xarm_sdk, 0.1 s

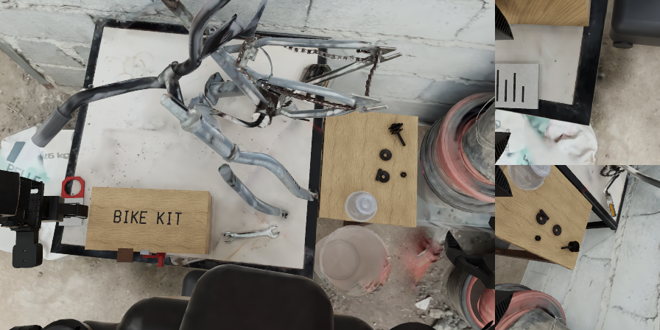R 267 -444 171, 76 31 -58, 39 -92 1, 94. L 211 472 31, 0 0 -100, -12 99 0, 94. Camera 155 13 1051, 22 2 -98, 9 -100 0
right.set_servo_cartesian([267.0, -443.9, 171.3, 179.2, -54.9, 23.3])
right.set_gripper_position(850)
left.set_servo_cartesian([211.0, 472.1, 31.1, -179.9, -0.1, -173.3])
left.set_gripper_position(850)

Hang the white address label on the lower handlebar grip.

left.set_servo_cartesian([211.1, 473.2, 22.3, -179.9, -0.2, -173.3])
